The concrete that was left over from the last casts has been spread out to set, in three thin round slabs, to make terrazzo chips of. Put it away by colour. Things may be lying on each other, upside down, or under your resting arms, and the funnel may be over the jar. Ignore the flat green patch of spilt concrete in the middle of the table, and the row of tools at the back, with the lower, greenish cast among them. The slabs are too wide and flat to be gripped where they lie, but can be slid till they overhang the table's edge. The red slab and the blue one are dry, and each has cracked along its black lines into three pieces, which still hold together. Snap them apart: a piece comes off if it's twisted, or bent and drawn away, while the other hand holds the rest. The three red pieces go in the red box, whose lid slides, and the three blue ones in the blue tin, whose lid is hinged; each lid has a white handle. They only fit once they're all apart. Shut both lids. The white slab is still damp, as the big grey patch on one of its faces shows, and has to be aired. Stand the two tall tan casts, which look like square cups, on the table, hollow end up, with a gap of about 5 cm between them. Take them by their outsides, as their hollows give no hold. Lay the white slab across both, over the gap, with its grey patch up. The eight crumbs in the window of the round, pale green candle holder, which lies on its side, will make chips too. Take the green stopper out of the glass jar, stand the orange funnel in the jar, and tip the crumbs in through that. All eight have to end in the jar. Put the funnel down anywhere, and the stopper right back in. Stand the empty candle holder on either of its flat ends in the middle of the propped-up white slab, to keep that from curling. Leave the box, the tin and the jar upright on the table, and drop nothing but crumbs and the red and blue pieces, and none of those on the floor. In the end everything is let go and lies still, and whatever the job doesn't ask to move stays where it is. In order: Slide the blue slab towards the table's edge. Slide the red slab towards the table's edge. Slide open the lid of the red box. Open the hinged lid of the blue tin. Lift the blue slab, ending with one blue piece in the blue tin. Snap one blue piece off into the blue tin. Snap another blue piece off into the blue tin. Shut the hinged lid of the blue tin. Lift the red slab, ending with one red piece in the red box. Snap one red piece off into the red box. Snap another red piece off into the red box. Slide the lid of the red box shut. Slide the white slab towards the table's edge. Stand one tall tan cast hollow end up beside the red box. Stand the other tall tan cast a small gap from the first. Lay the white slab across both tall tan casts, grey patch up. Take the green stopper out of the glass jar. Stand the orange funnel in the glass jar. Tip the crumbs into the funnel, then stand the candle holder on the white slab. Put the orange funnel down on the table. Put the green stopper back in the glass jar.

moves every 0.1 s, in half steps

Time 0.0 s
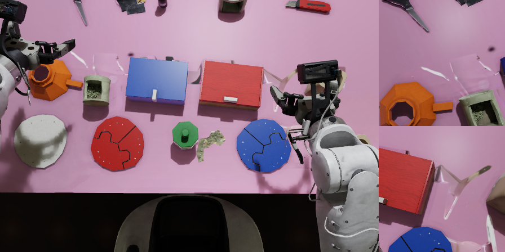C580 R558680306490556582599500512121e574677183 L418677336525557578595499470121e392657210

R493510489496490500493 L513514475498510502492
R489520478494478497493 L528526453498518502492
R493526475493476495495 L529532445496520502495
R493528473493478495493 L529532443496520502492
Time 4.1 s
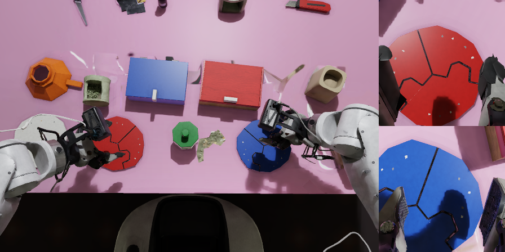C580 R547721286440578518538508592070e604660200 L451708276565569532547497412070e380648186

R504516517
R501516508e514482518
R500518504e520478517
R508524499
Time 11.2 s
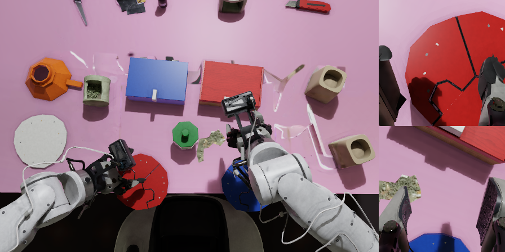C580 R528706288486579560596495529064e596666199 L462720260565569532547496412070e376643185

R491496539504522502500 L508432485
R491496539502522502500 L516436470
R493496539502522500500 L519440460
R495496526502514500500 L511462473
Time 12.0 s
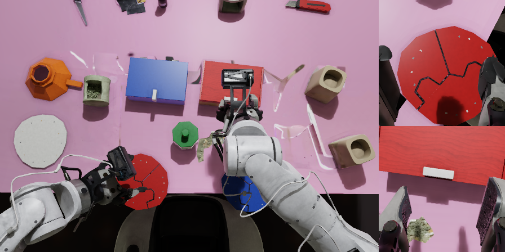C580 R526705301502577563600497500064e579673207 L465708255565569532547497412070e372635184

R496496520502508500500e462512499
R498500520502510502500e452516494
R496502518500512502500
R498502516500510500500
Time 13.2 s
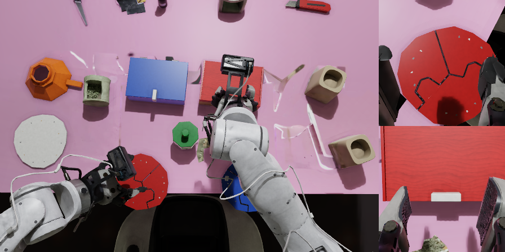C580 R525704308509577564599500486064e563677205 L465708255565568532547497412070e372635184

hold
hold
R502518498
R502534496
R501540492
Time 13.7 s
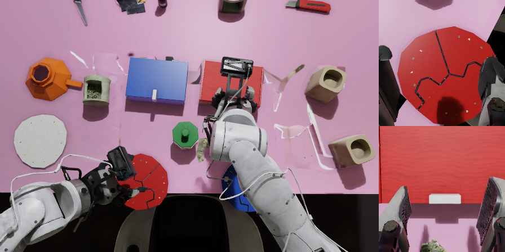C580 R525708308509576564599500486064e562677203 L465708255565568532547497412070e372635184

R501528494e473506477
R500522498e468506478
R500522496
R502520496
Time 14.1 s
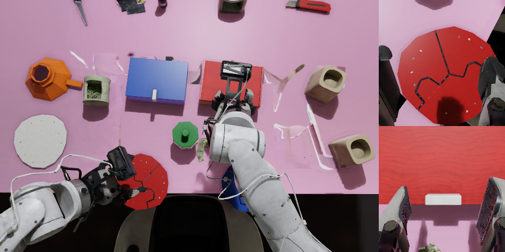C580 R525712307510576564599500486064e558678200 L465708255565568532547497412070e372635184

R500518498
R498516500
R498516498e483502490
R498514498e481502490
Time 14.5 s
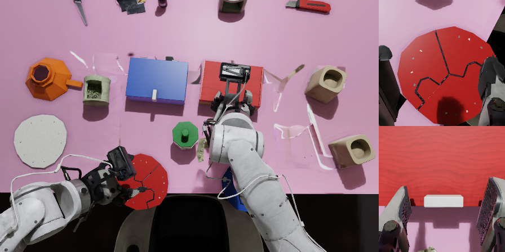C580 R525714307509576564599500486064e557678199 L465708255565568532547497412070e372635184

R500510498498502500493
R502502500500500500493
R500500500500500500486
R500500500500500500486
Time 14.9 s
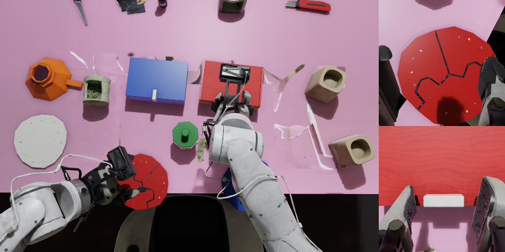C580 R525715307509576564599500486052e556678198 L465708255565568532547497412070e372635184

R500500500500500500486
R500500500500500500486
R500500500500500500486
R502500500500500500486
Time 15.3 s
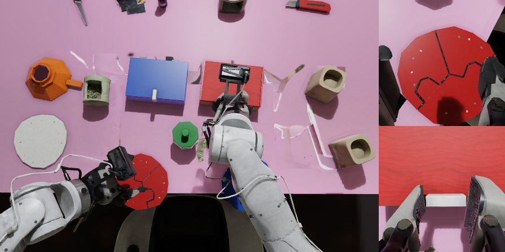C580 R525715307509576564599500486038e556678198 L465708255565568532547497412070e372635184

R502500500500500500486
R502500500500500500493
R502500500500500500493
R502500500500500500493
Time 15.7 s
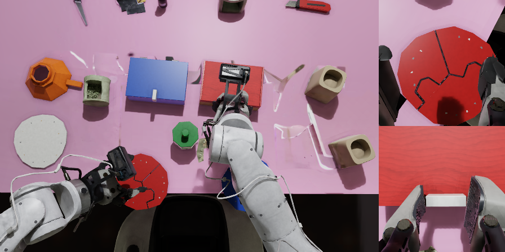C580 R525715307509576564599500486038e556678199 L465708255565568532547497412070e372635183

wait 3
R505500529 L505498527502486500495
R509500560 L510496554504472500495
R509500556 L514492548504476497500
R509500558 L514492550504476497494
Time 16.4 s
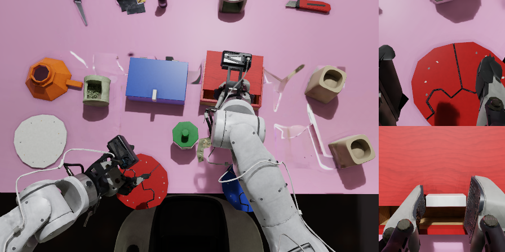C580 R526715316509576564599500486038e555677205 L466707263560568543560498420065e376641182

R510500566 L511496560506470499495
R509500556 L512496550504476498500
R509500556 L512496548504476497494
R508500565 L511494562506470499495
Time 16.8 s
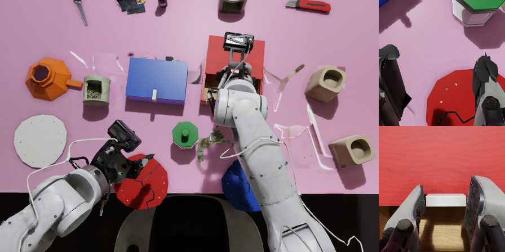C580 R528715328509576564599500486038e553674214 L467706274550566556574500433058e383650182

R507500555 L512496548504476498500
R505500527 L516494552504474497494
R501500506 L514496566504466497494
L515494546504478497500
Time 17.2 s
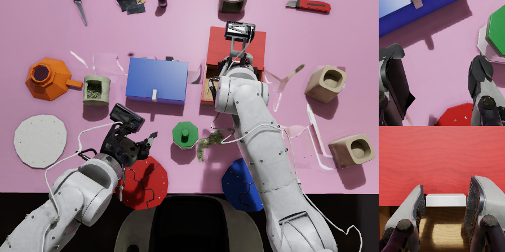C580 R529715333509576564599500486038e552672219 L469705285539563567586501449052e392659185

L514494548504478497495
L510496564504468498495
L515494546504478498500
L515494542504480498494
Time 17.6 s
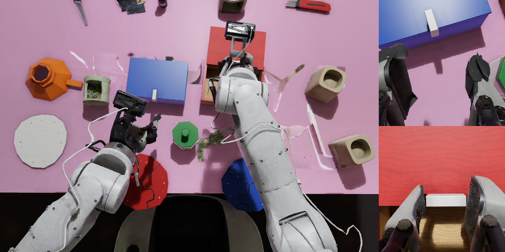C580 R529715333509576564599500486038e552672219 L471705294527561574594502465046e402666189

L510498548502476498495
L516494548504476497500
L511496528502486498500
L509500521502490498495
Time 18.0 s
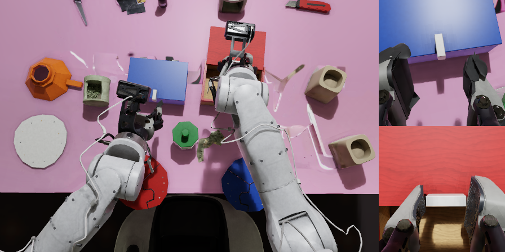C580 R529715333509576564599500486038e552672219 L472704302517560578598501478042e410669193

L505498525502488500495
L507498525502488500500
L509496521502492498500
L508498517502492498500
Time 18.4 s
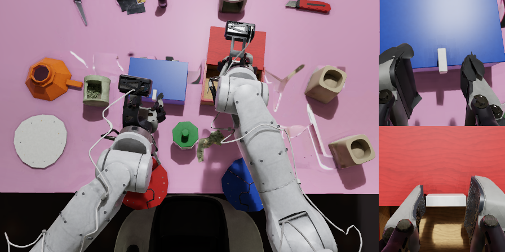C580 R529715333509576564599500486038e552672219 L473704306511559580599501485038e414671195

L506498517502492500500
L506498517502492500500
L506498517502492500500
L505498513
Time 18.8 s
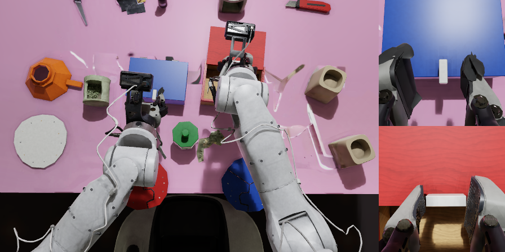C580 R529715333509576564599500486038e552672219 L473704309507558581600501491038e418672197

L505498507
L504498502
hold
hold
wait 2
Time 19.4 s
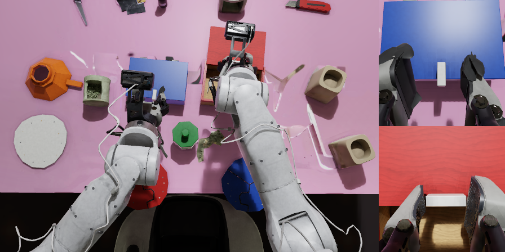C580 R529715333509576564599500486038e552672219 L474704309507558581600501491038e418672198

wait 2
L498518498
L498532496
L499538492
L499528494
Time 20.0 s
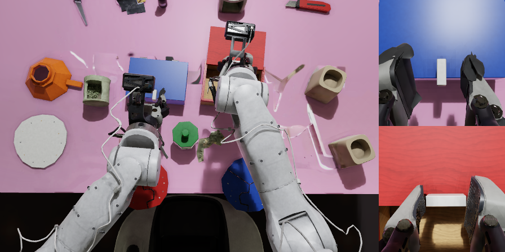C580 R529715333509576564599500486038e552672219 L474708309506557582600502491038e419672197

L498522496
L498520498
L498520498
L498520498
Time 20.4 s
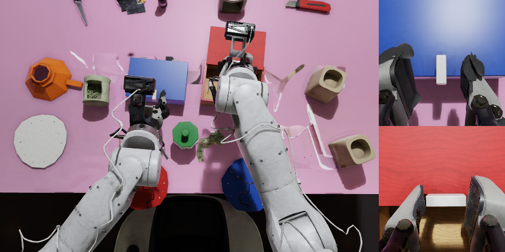C580 R529715333509576564599500486038e552672219 L474712309506557582600502491038e420672196

L498520498
L498518498
L498512498
L498506498498500498494
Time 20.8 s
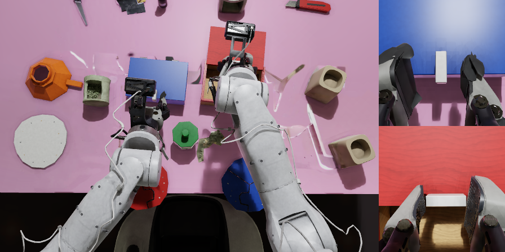C580 R529715333509576564599500486038e552672219 L474714309507558581600501491037e420672195

L498504498498500498494
L498502500500500500488
L500502500500500500488
L500502500500500500488
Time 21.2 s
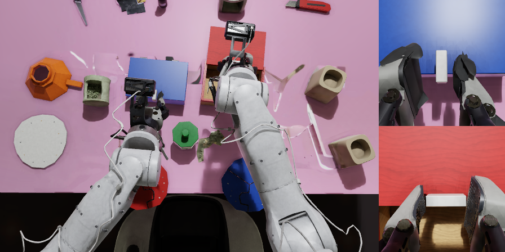C580 R529715333509576564599500486038e552672219 L473715309507558581600501491023e420672195

L500500500500500500488
L500500500500500500488
L500500500500500500490
L498500500500500500492
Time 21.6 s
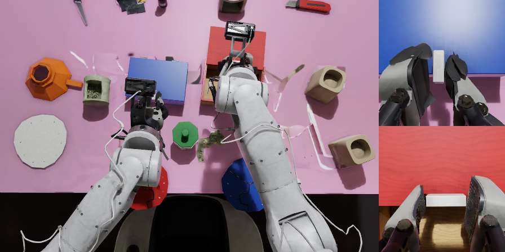C580 R529715333509576564599500486038e552672219 L474715308507558581600501491011e420672195

L498500500500500500494
L498500500500500500495
L498500500500500500495
L498500500500500500504
hold
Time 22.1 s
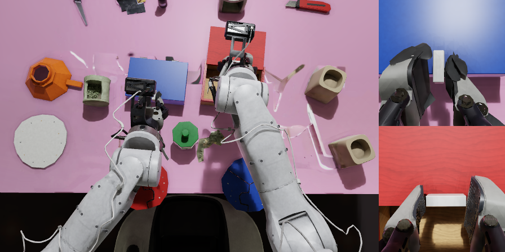C580 R529715333509576564599500486038e552672219 L474715308507558581600501491011e420672196

hold
hold
L498486504484500502500
L499472506467500504500
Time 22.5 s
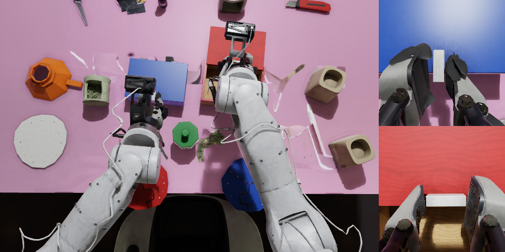C580 R529715333509576564599500486038e552672219 L473714308506566575600501491011e420672199

L500456516465500504500
L503448525468500502500
L505450529468498502500
L506452533468498502500
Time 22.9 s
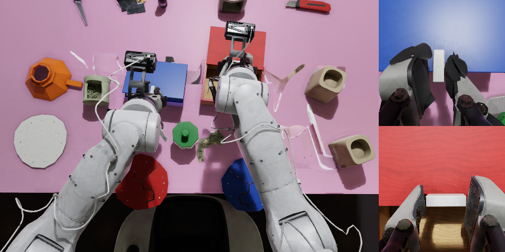C580 R529715333509576564599500486038e552672219 L473708309504582557600501491011e422670213

L506456535468500502500
L504456535467500504500
L504458537465500504500e425362668
L483460542466502512500e454348649
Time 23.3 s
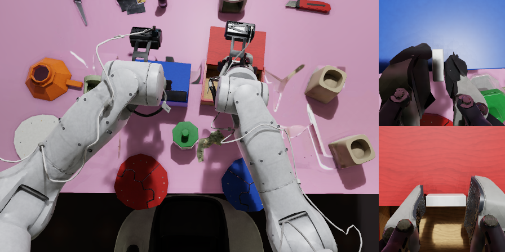C580 R529715333509576564599500486038e552672219 L477701313506596528599497490011e417653240

L479470540485498510500
L485484526501498508500
L493500505502500504520
L496500502500500502520
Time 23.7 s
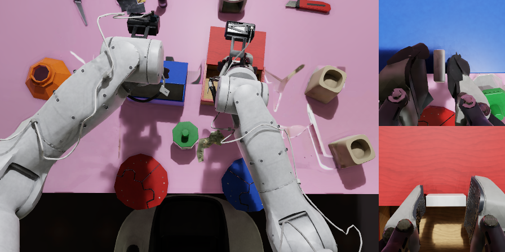C580 R529715333509576564599500486038e552672219 L474699317502597525600501490021e415643248

L498500502500500500514
hold
hold
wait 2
L498496480514500500500
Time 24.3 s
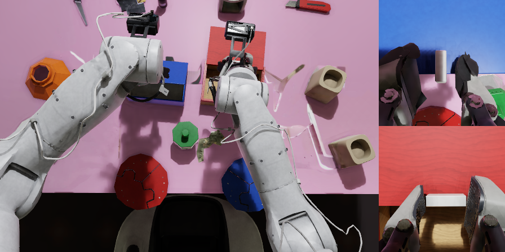C580 R529715333509576564599500486038e552672219 L474698317502596527600501491029e414644247

L495492457529500497500
L497510443535502496500
L499526445535502496500
L500546450532502498500
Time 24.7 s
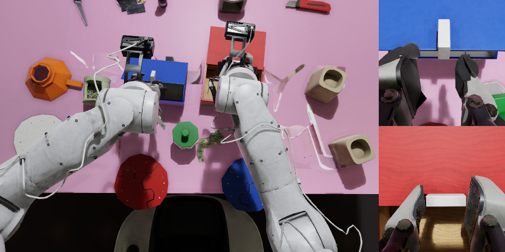C580 R529715333509576564599500486038e552672219 L473699309504586551600501491029e405651235

L501558456531502498500
L503566488529502497500
L506566519527500497500e533560423
L503544523514498498500e539548444
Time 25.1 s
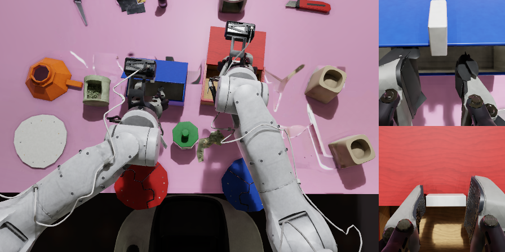C580 R529715333509576564599500486038e552672219 L474710310506573568600502490029e405661222

L503512527504498498500
L504474553508500499500
L506468551508500499500
L506456553e530504518
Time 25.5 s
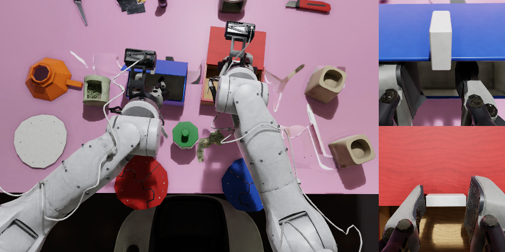C580 R529715333509576564599500486038e552672219 L474708318506571570599502490029e409662223

L507442559e537500529
L507448557
L505466543
L505484527
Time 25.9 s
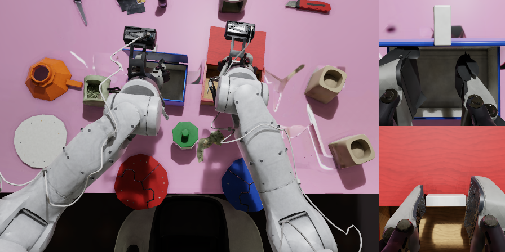C580 R529715333509576564599500486038e552672219 L475700326506570571600501491029e414662227

L505486523
L504488519e522504503
L504490517e522506501
L504494515
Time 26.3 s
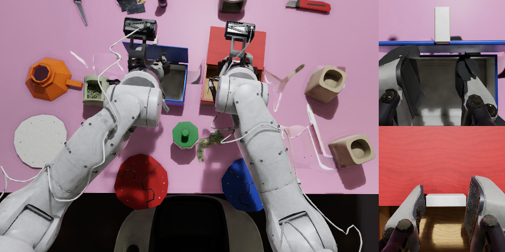C580 R529715333509576564599500486038e552672219 L475698330506570571600501490029e417662229

L502494514
L502490514
L503492508
L503496504
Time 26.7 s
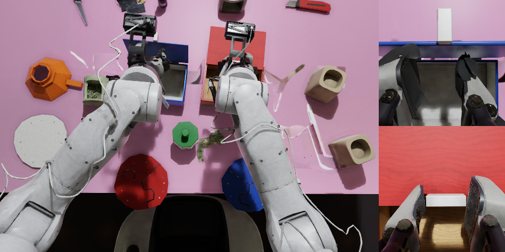C580 R529715333509576564599500486038e552672219 L475698332506570571600501491029e418661230

L504498502
L504498502
L504496500
L504496500
L504496500
L504496500
L504496500
L504498500
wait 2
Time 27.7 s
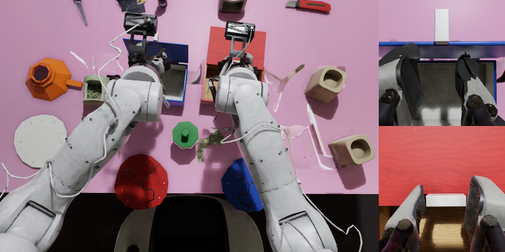C580 R529715333509576564599500486038e552672219 L476697332506570571600501491029e418662230

hold
hold
R500500500500500500525 L495492471500500498500
R500500500500500500525 L493486443500500496500
R500500500500500500518 L489488426498502496500
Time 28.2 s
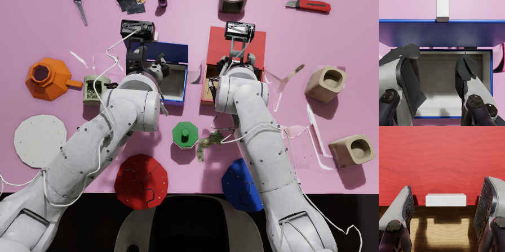C580 R529715333509576564599500486060e552672219 L475695325507570571600499491029e415663226

L492494447
L486494448495502487505e480518445
L481490437491504475505e473522424
L480496447493502477500
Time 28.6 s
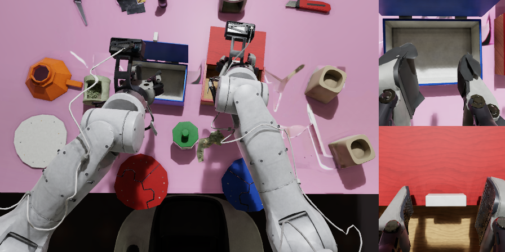C580 R529715333509576564599500486061e552672219 L473692314517571568599487489033e410665216

R501472488502498496500 L482496468494502481500
R503446476505494495500 L487498470493506477500
R503434476507492495500 L485498474493504477500
R509462461512484487500 L483498472491504473500
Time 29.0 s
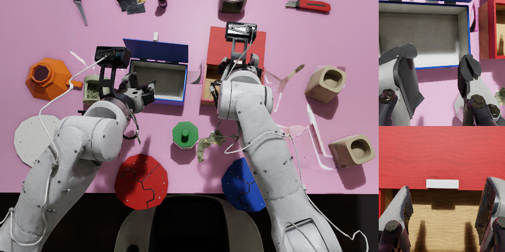C580 R530706329509574567599496491061e556674215 L472691309532570564594470486033e406666207

R514488447519476480500 L486496470490506467500
R516510433519474476500 L481498472490504465505
R516512433519474476500 L481498472488504464505
R514512433519472478500 L483498472488504462500
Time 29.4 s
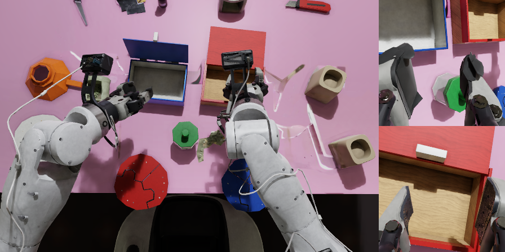C580 R532706317507562578598480507061e568677201 L470689303553563557582445484037e405667198

R516512431519472478500 L485500474488504464500
R518512432519474478495 L485504476488504464500
R516512431517474478495 L487502478488506464500
R514512431517472476495 L485504478488504464500
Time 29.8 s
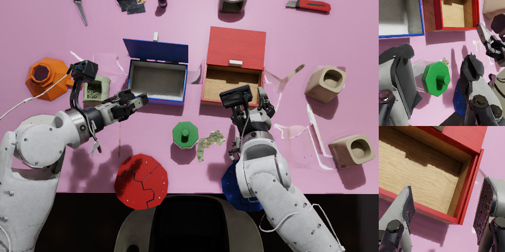C580 R536707305500550587591463521057e582674186 L469688298571550549564424485038e406668192

R514512433517472476500 L487502478488504464500
R514514433517474478500 L489502478486506464500
R516512433517474478500 L488502480486506462500
R516512431517472478500 L488502480488504462500
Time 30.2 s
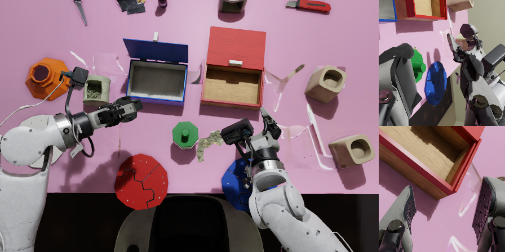C580 R539709292490538592578446531056e595666176 L468686294585532542540409489038e408669190

R516512431519472478500 L488504480488504464500
R514512431519472476495 L490502481488506464500
R514516431517474476495 L490502483488506464500
R516516433517474478500 L490500485488506462500
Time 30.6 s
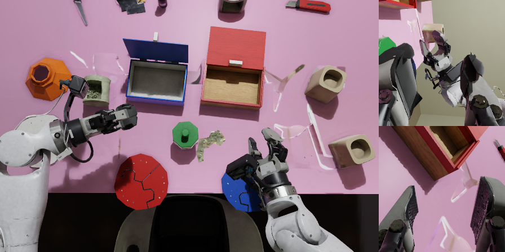C580 R541710280477527594562430535051e605656171 L466686289593512536514401496038e410669190

R516516433517474478500 L490498485488506462500e489496511
R518516434517472476500 L493502491492502479500e475490507
R516514433517472476500 L497510496
R516514433517474476500 L500504496
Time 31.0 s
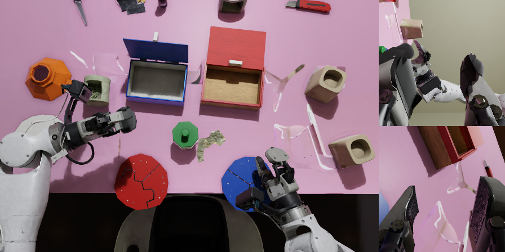C580 R544712267463519591542416534051e612648169 L465685288594501534501400500038e408669191

R514514433517474478500
R516516433517472478495 Le474490501
R518514434517472476495e512472485 Le469486502
R518514434517474476495e506476481 L501506494
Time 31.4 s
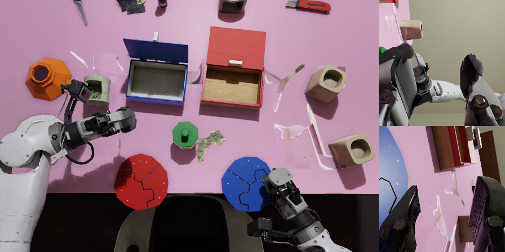C580 R547714254448514585522407528047e616642168 L465685288594501534501400500038e405667191

R520514434517476478500 L500504496
R518514436517474478500
R518512436517474476500
R518518436519474476500 Le481490504
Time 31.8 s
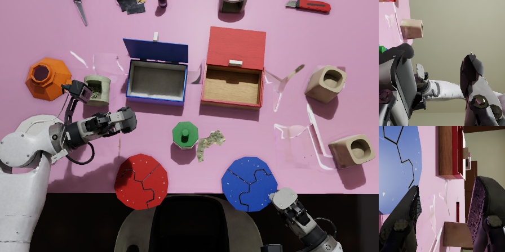C580 R550716241436512576502402517045e617638166 L465685288594501534501400500038e404667191

R517522440517476478500e491498475 Le477490503
R513518463510486487500e487502472 L500504496
R510524485505496495500
R503534494
